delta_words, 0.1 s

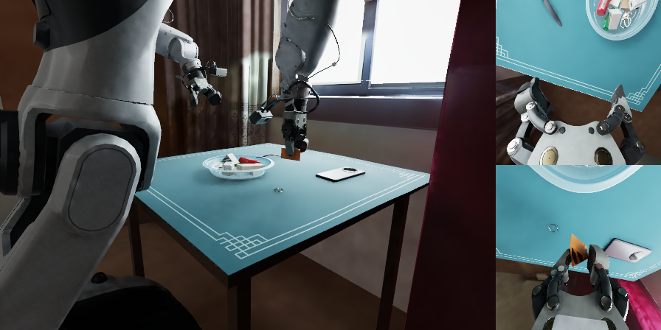R 127 164 770, 0 100 0, 57 0 82, 31. L -157 57 1135, 40 88 -26, -53 0 -85, 120. Camera 259, 0 25 97, 100 0 0

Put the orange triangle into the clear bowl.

R left 31 down 1 away 25 tipaway 0 close 31 L tipaway 0 open 1
